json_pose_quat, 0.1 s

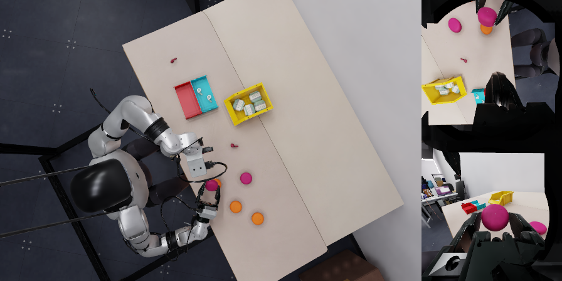R 257 -145 115, 63 78 -1, 77 -62 -16, 49. L 256 -18 204, 0 -21 -98, -99 15 -4, 0. Camera 290 -60 1077, 3 8 -100, 92 -40 0
{"right": {"position": [0.257, -0.145, 0.115], "rotation": [0.353, -0.665, -0.254, -0.607], "gripper": 0.049}, "left": {"position": [0.256, -0.018, 0.204], "rotation": [0.065, 0.646, -0.757, 0.080], "gripper": 0.000}}

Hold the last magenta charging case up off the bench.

{"right": {"position": [0.255, -0.112, 0.120], "rotation": [0.395, -0.617, -0.293, -0.615], "gripper": 0.006}, "left": {"rotation": [0.065, 0.645, -0.757, 0.079]}}
